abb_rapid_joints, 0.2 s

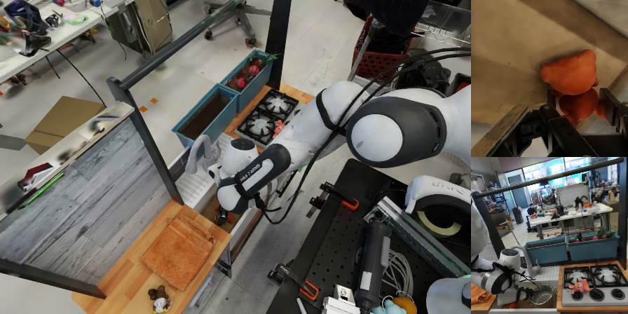R joints -20 80 21 -85 -3 160 -44, 610 66 -74, 1 35 -94, -53 80 29, 50. Camera 369 302 841, 32 -44 -84, -80 -59 0
MoveAbsJ [-19.8,80.2,21.0,-85.3,-2.7,160.3,-44.4], vmax, fine, tool0;
g_MoveTo 50.1;

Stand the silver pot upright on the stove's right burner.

MoveAbsJ [-19.8,80.0,20.9,-84.5,-2.5,160.0,-44.4], vmax, fine, tool0;
g_MoveTo 49.8;
